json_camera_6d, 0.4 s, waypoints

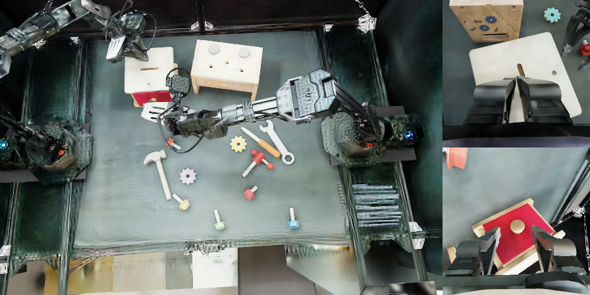R -196 -121 990, -47 -33 82, -85 -10 -53, 46. L -227 -269 964, 58 40 71, -22 92 -34, 0. Camera 995, 0 -29 -96
{"right": {"position": [-0.196, -0.121, 0.990], "rotation": [-0.251, 0.940, 0.232, -0.845, -0.096, -0.525], "gripper": 0.046}, "left": {"position": [-0.227, -0.269, 0.964], "rotation": [0.787, -0.042, -0.616, -0.216, 0.916, -0.338], "gripper": 0.000}}

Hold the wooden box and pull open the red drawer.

{"right": {"position": [-0.217, -0.140, 1.021], "rotation": [-0.247, 0.939, 0.242, -0.841, -0.084, -0.534], "gripper": 0.046}, "left": {"position": [-0.229, -0.262, 0.991], "rotation": [0.787, -0.041, -0.616, -0.217, 0.916, -0.337], "gripper": 0.000}}
